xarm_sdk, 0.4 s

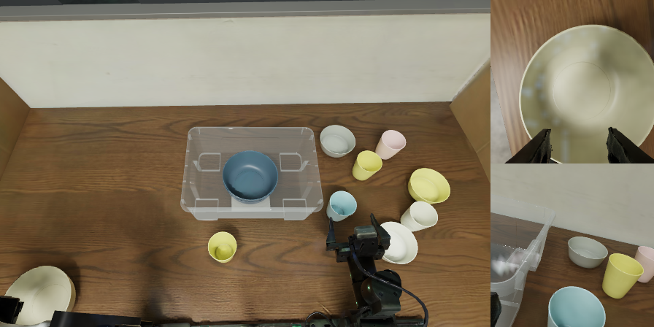R 245 -255 182, 100 -1 -8, 1 -97 23, 93. L 56 528 153, 22 30 -93, 97 -16 17, 38. Camera 21 20 883, 49 -2 -87, -3 -100 1
right.set_servo_cartesian([245.2, -254.7, 181.7, 109.2, -76.1, 70.9])
right.set_gripper_position(849)
left.set_servo_cartesian([56.1, 528.3, 152.7, 169.4, -19.1, 84.1])
left.set_gripper_position(342)

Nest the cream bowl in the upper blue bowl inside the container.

right.set_servo_cartesian([245.2, -254.7, 181.8, 108.9, -76.1, 71.2])
right.set_gripper_position(850)
left.set_servo_cartesian([19.6, 519.6, 146.0, 169.5, -20.7, 89.0])
left.set_gripper_position(351)
